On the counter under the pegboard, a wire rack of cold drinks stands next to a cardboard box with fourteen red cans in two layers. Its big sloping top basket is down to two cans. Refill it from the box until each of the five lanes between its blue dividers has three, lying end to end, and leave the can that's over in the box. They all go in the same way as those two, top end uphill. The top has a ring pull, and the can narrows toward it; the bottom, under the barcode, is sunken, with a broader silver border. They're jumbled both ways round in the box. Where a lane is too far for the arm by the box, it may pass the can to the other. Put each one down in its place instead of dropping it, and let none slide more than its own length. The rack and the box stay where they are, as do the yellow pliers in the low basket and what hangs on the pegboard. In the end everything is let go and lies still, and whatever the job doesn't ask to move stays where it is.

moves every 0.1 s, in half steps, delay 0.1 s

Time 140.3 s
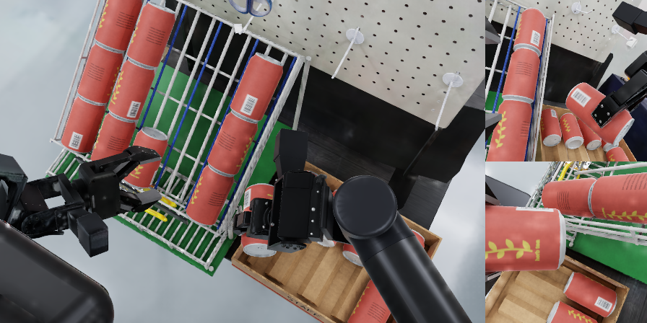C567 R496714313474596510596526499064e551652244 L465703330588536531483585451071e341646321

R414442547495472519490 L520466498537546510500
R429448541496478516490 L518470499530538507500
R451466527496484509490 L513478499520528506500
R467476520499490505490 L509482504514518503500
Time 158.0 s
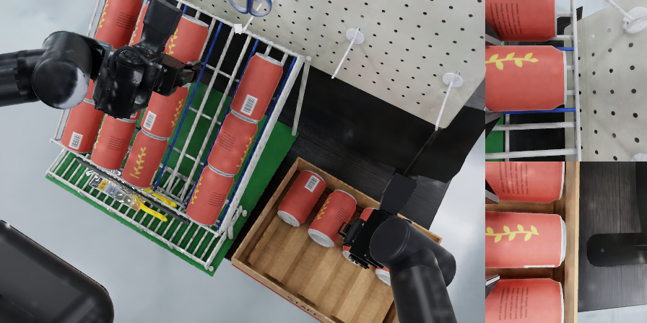C567 R560771319513597522584500447071e546665242 L468709393529566569589509455064e372659334

R504522502 L501516506
R501506502 L500508500
hold
hold
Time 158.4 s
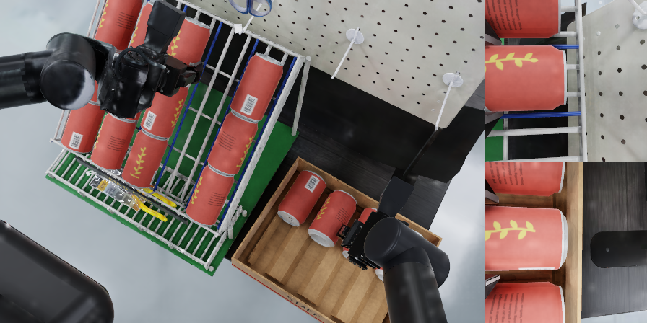C567 R560773318514597522584500446071e544666244 L469710394529567569589509455064e373660334

hold
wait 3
R500500500500500500460 L500500500500500500514
R500498500500500500460 L500498500500500500507
R500498500500500500460 L494486487500500500505
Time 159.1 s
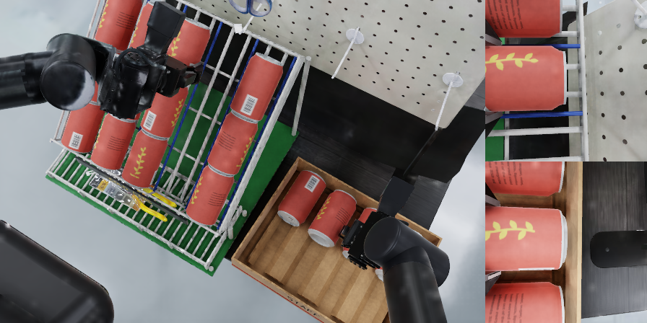C567 R560773319514597522584500446063e544666244 L469710394529566569589509455071e372659334

R500498500500500500460 L489476474
R498478501500500500460 L477456451501502502500
R499456503 L470442432502504503500
R504414507 L478450422517522509500
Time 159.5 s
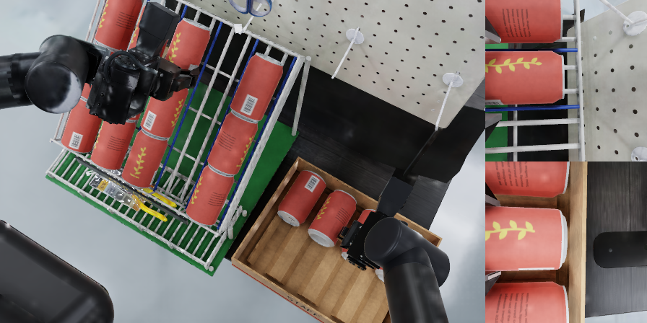C567 R559770317514597520585499447063e547664242 L466701385529566569588509454071e367657333

R503380510 L487466421529538513500
R478372513503492505490 L494492420532548518500
R448378515502486508490 L498502427536552520500
R417396513500478512490 L500508430537552522500
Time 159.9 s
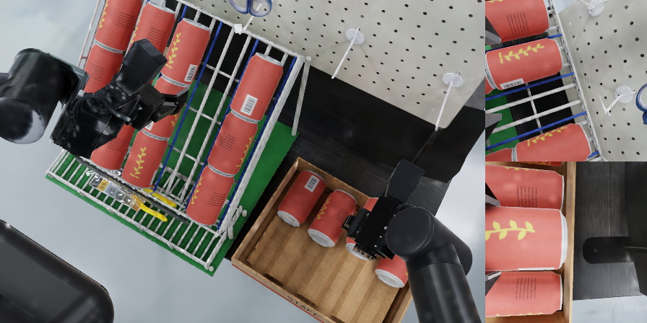C567 R552745318508598520588502452063e554656237 L466695369549549572564536432071e357652330

R402408512499474514490 L500510430537554522500
R392420511498470515490 L500510430537554519500
R389426513499470517490 L498512431537554519500
R384428514499468517490e488496531 L498514431536554520500
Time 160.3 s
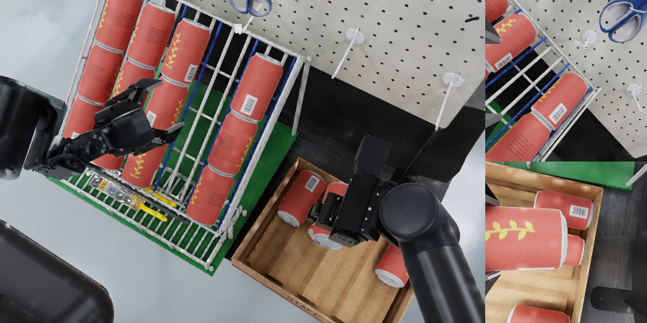C567 R532732318494598517594511468063e554653238 L467695357568538563533561428071e351649328

R385428511499468517490e484496535 L496512432536554520500
R381430511500470519490 L499510433536554518500
R384432509499468517490 L497512434536554518500
R386432508499468517490 L497514437537552519500
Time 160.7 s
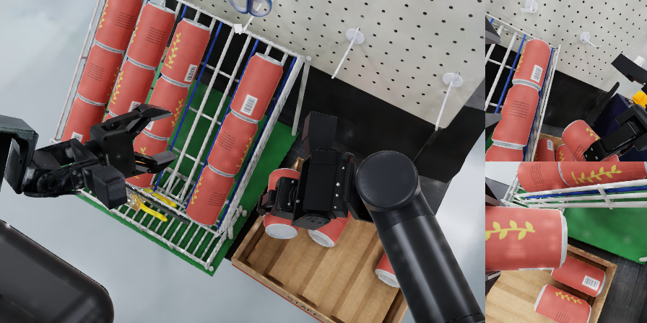C567 R508718319478597512597523489063e551651246 L469695343586532541496582443071e344645324

R386432508499468517490 L496514439536552518500
R404442507498472515490 L496512451531544516500
R415450507498476513490 L494512464527536514500
R443464506501484509490 L498506473520526509500
